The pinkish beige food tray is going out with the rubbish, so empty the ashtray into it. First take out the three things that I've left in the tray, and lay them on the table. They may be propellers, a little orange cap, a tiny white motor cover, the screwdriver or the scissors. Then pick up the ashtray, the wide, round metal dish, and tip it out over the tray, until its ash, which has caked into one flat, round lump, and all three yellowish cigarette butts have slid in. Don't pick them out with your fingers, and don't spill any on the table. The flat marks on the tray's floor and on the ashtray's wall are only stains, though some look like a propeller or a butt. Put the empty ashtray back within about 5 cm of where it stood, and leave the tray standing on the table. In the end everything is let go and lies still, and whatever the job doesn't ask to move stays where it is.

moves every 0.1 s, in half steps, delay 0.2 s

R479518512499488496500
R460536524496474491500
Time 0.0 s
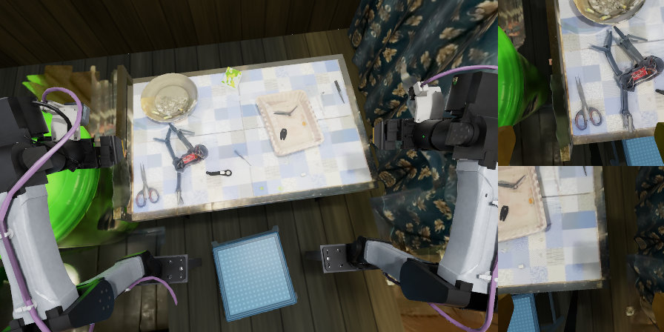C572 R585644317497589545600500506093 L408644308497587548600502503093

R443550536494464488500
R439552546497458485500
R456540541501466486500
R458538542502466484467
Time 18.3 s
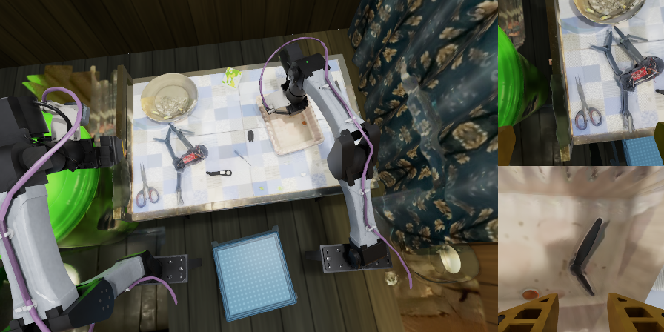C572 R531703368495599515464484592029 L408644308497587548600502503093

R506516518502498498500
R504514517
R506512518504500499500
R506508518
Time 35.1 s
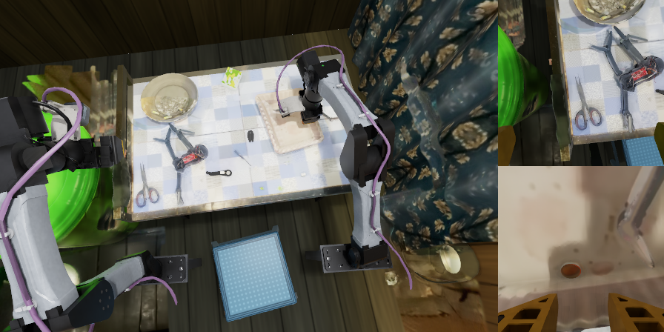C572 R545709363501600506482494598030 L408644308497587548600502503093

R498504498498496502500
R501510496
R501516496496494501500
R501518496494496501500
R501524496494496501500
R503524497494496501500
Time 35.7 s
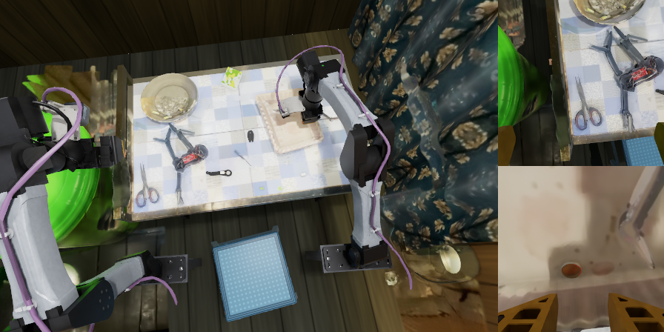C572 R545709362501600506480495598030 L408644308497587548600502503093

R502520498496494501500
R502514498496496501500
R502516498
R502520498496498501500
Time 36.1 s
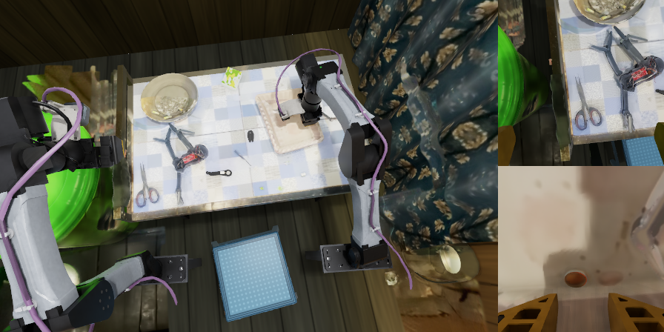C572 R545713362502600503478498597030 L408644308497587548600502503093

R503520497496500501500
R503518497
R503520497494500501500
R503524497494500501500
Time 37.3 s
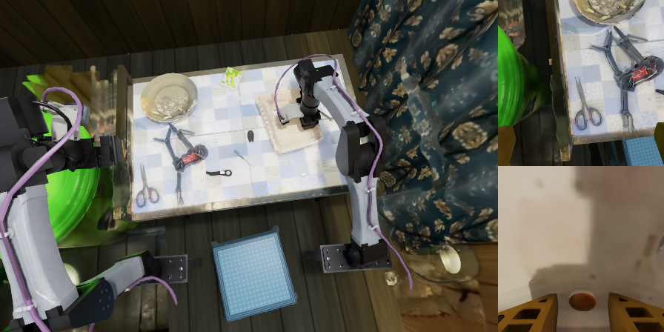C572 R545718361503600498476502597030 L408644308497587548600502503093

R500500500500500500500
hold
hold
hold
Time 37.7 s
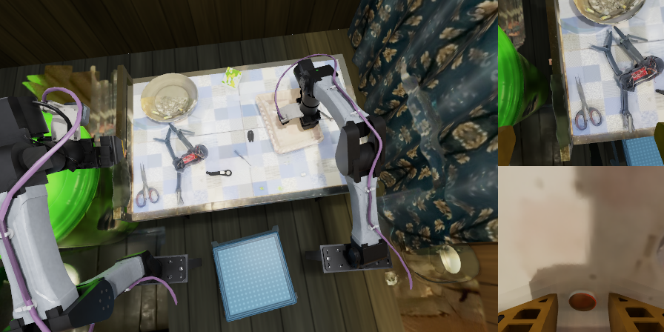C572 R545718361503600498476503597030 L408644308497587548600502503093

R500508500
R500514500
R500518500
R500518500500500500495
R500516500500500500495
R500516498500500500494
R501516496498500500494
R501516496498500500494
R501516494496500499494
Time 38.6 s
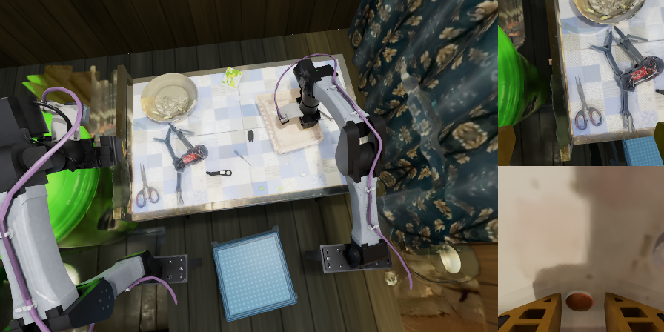C572 R545718361503600499476502597024 L408644308497587548600502503093

R502516492496500499494
R502516492496500499494
R502516492496500499494
R502516492496500499495
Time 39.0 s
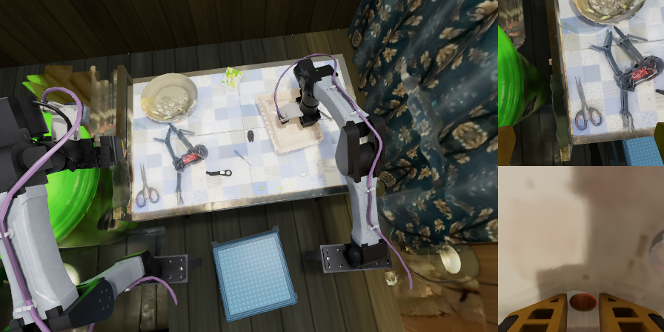C572 R545718362503600499476501597017 L408644308497587548600502503093

R502516492496500499495
R504516493496500499507
R502516492
R502516492
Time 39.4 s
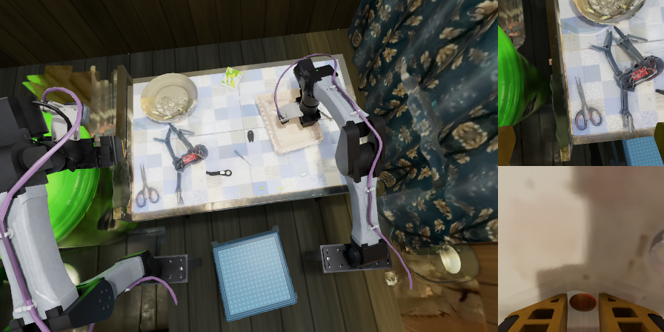C572 R545718362503600499476501597017 L408644308497587548600502503093

R504516493
R504516493
R502516492
R502516492
R502516492
R501502496500500500500
R500488500504500501500
R499470504508500502500
R499454506512500503500
R497416512519500506500
R496378518529500508500
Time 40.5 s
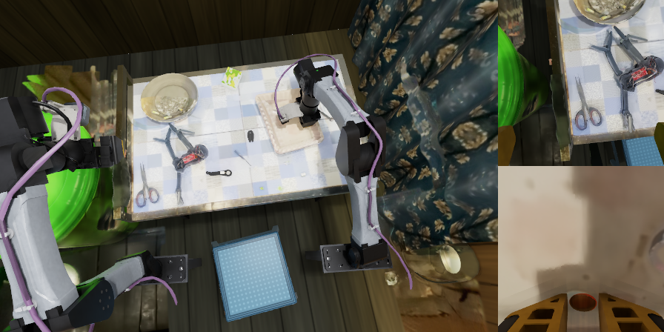C572 R545718361503600500476501597017 L408644308497587548600502503093

R515346514537506510500
R515356514535506510500
R535352510539512511500
R557392502533518507500
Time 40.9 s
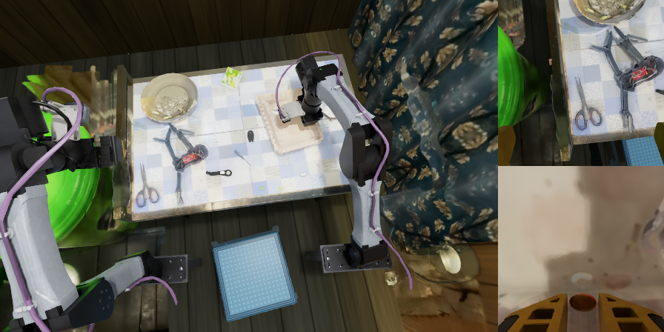C572 R545711360501600504476497597017 L408644308497587548600502503093

R581424485527524506500
R589438487525526506500
R586444491527526506500
R579446495528526504500
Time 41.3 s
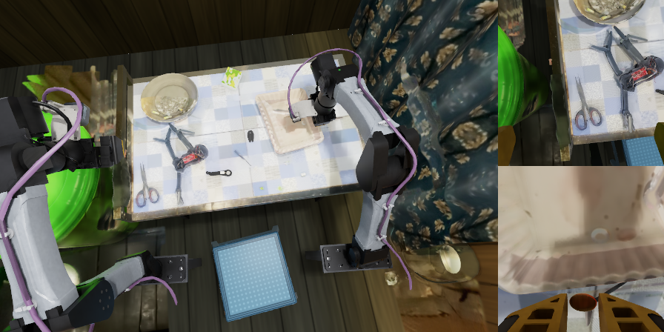C572 R554702354500600509482491598017 L408644308497587548600502503093

R577450493528526504500
R564472496520524502500
R554498498512520501500
R543514501506518501500
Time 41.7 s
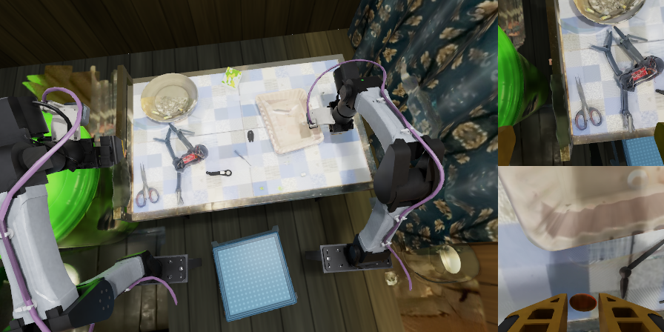C572 R566703347501600509493491599017 L408644308497587548600502503093

R527526506502514500500
R518530510500512500500
R511538513498508500500
R510538510496508499500
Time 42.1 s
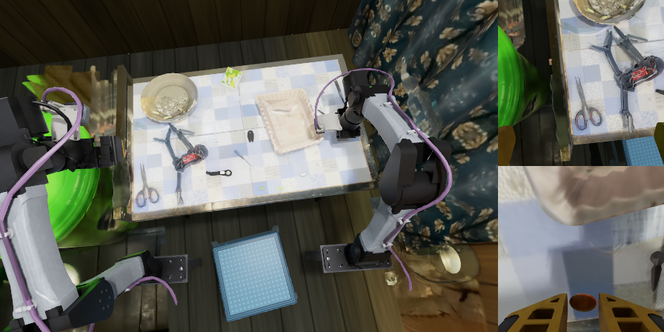C572 R572707344502600506498495600017 L408644308497587548600502503093

R510522512500508500500
R510512512502508500500
R509508514504508499500
R509508514504508499500
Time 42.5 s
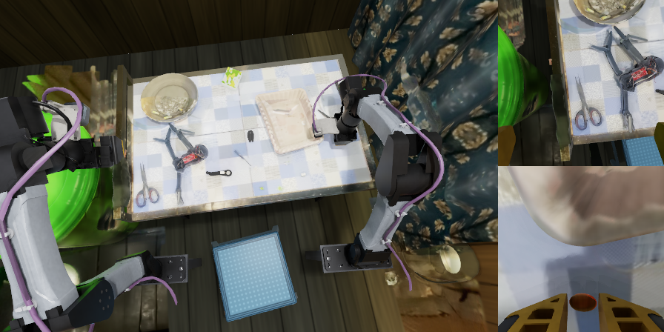C572 R572715343502600499498501600017 L408644308497587548600502503093

R509506514504508499500
R510506512504508499500
R510506512504508499500
R510508512502508498500
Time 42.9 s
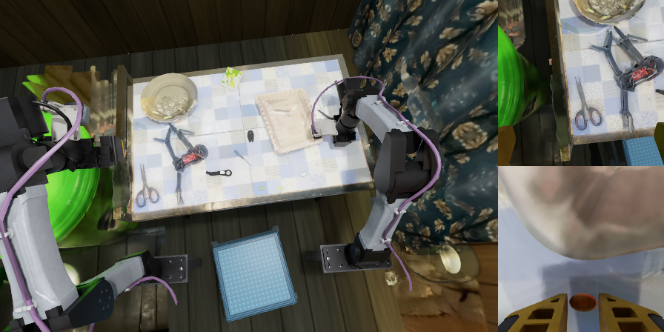C572 R572717342503600497498503600017 L408644308497587548600502503093

R510506510502508498500
R510502512504508499500
R510500512504508499500
R510500512504508499518
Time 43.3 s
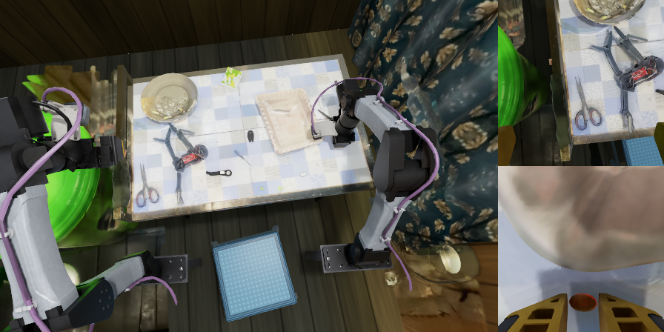C572 R572719342503600495498505600017 L408644308497587548600502503093

R510500512504508499518
R509500516506508499512
R509502525510508500500
R508502526513508499500
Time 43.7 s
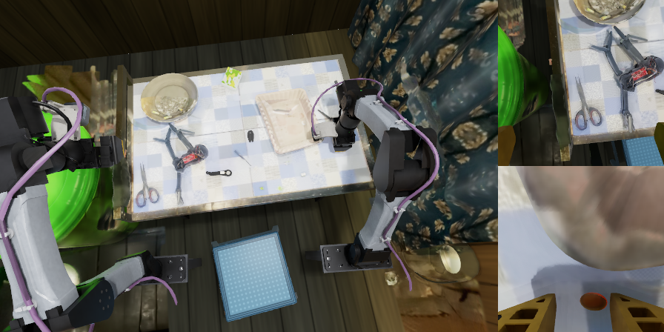C572 R572719340503600492498508600033 L408644308497587548600502503093

R508502526513508499500
R508502526513508499500
R508502526510508500500
R508502526511508498500
R508502526511508498500
R508502526513508499500
R508502528513508499500
R508502526513508499500
R508502526510508500500
R509474533518508500500 L514518520498504508500
R508448537527508500500 L531536538495508515500
R507434541533508501500 L533542544494508517500
R509406543538510502500 L527550555495504521500
R509378541542514503500 L519550560497502524500
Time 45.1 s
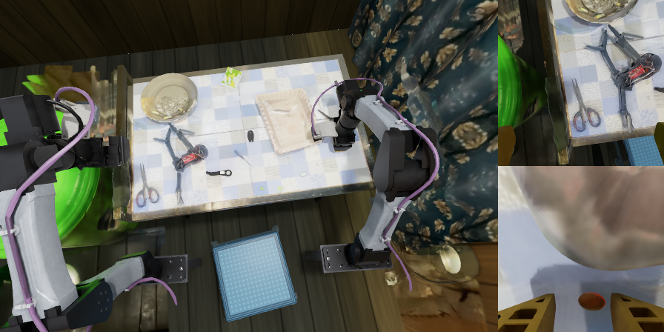C572 R572718341503600493498507600034 L413647310497588547600505497093

R509360541546516504500 L526554567496504526500
R509386535538516504500 L515538553500500520500
R511396523534522505500 L513540552499498522460
R514404511529530508500 L516542555501500525460
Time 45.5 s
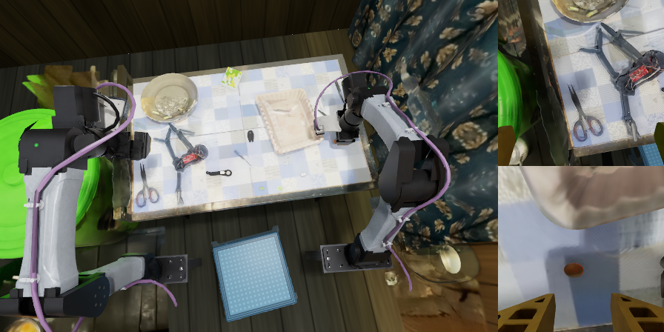C572 R572708344502600506499494600034 L420655318492590543598514489093

R515394505530536511500 L529552564498504528460
R514404503526530510500 L518544549497502522480
R513412495522532511500 L516544549497500522489
R513422487515534514500 L517542551499500524500
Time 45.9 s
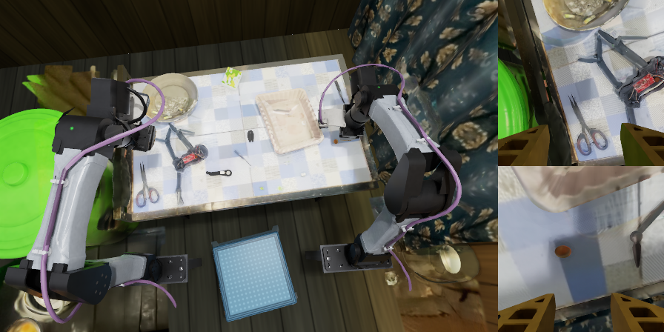C572 R573700345501599514507486599034 L424660324486589543596522485045

R515422479515538516500 L529552562498504528500
R512428482515532514500 L522540550499504522500
R510426482515532514500 L519532553503502521500
R511426480515536514500 L520524558505504524500
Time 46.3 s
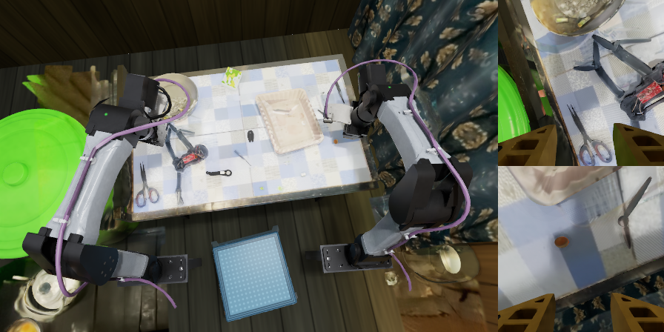C572 R575692343499598519521482596034 L430670332478590538592532478035

R512424476515540516500 L532534569502506527500
R510432482515532514500 L527526555503506521500
R510430482515534514500 L523526552503506523500
R511430478515536514500 L523524554503506525500
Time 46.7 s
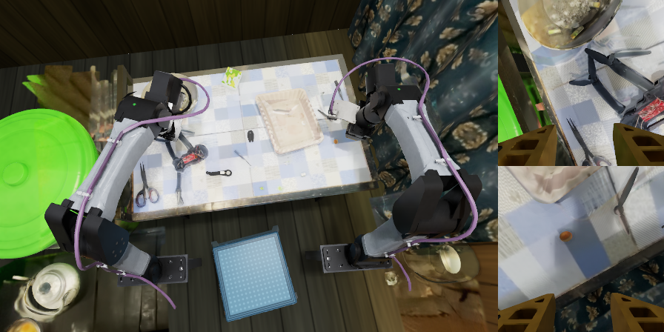C572 R575687341498598521534481592034 L435677339472588537588539473035

R514426474515540516500 L532534569502510529500
R511432480515532514500 L525530553501508525500
R511430480515532514500 L522532548498508526500
R511430478515534514500 L521528552500508527500
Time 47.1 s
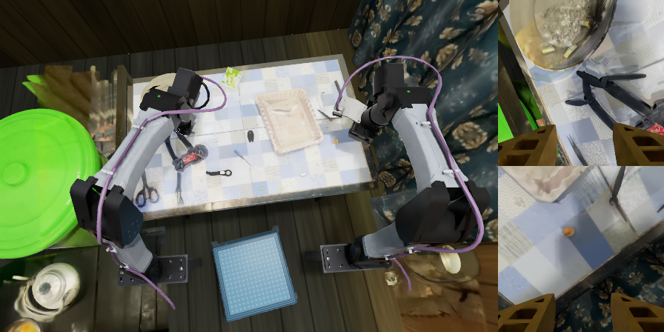C572 R577682338497597523547481586034 L441683346466586538583546469035

R512424474517540516500 L533534565499512531500
R510428482518532512500 L521532542496510526500
R510426482517534514500 L516540538493510529500
R511426480517536514500 L510544539493510531500
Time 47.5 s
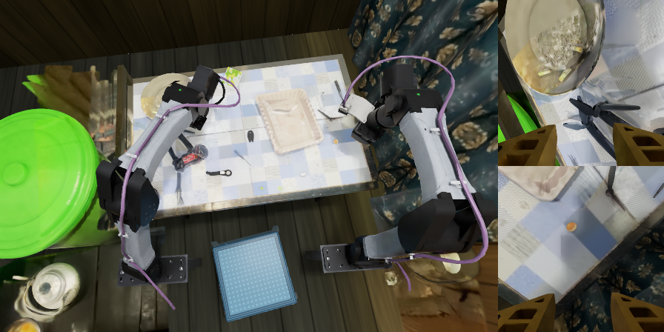C572 R578678335496597525558482579034 L447689355461583539577553465035

R513420478517540516500 L515552553493512533500
R514402474523546517500 L503572544490512535500
R517392471524552520500 L488580536488512536500
R518384467526556520500 L479554520492508529500
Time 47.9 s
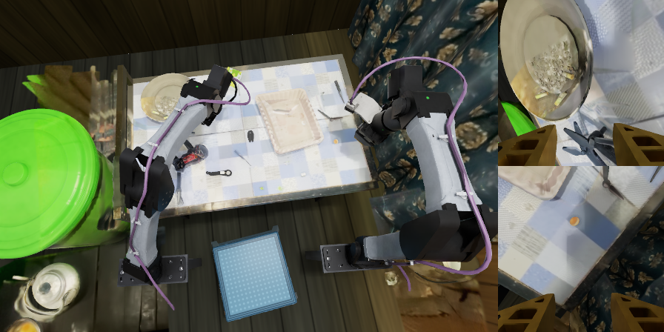C572 R579675332495597525568485572034 L451695362456580540571559461035

R518384465526560522500 L484524517498506520500
R517388463524560522500 L489498514503504513500
R515392462522560521500 L489492512504502511500
R510412472521546517500 L490494508504500511500
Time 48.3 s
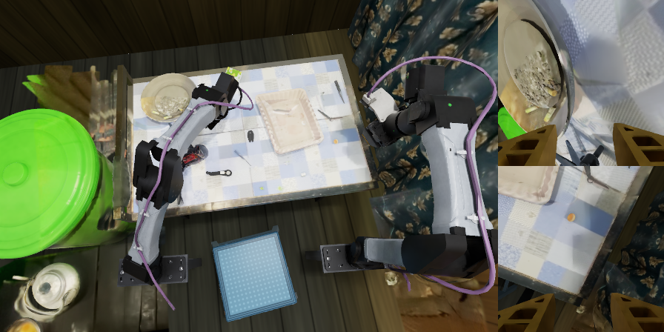C572 R581664327495595530585488551034 L451706364450578537562563453035

R510416472521542515500 L490494506504500511500
R510422472521538515500 L490496506502500511500
R512418476522538513500 L490496506502500509500
R509422479522532511500 L489496504502500509500
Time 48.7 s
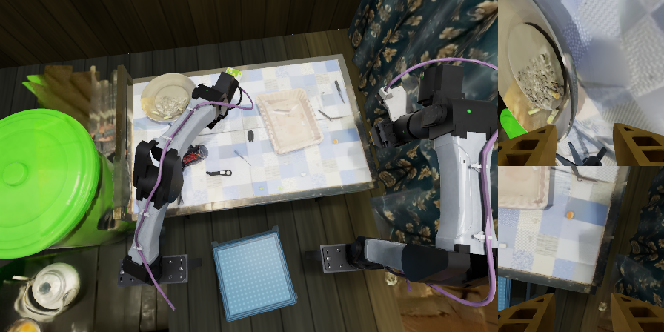C572 R583658323495594532594493535034 L451706365450577538561563453035

R508426481523528509500 L491496504502500509500
R508432481521526509500 L491496504502500511500
R508432481523524507500 L489496502502500511500
R508432483523524507500 L489496502500500510500
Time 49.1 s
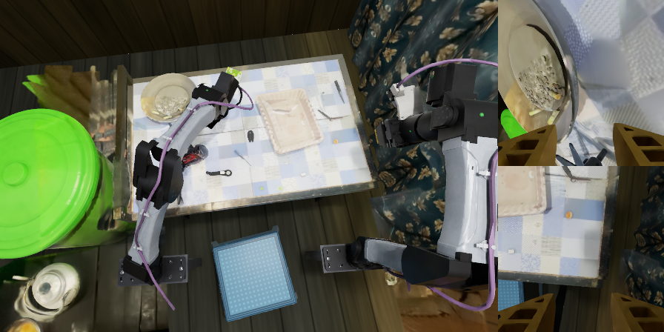C572 R584653320495594534598497521034 L451706365450577539561564453035

R508432483523522505500 L489498502500498510500
R508432483523522505500 L489498502500498508500
R507438487523518505500 L489496502500498508500
R507442487522516503500 L489498502500500510500
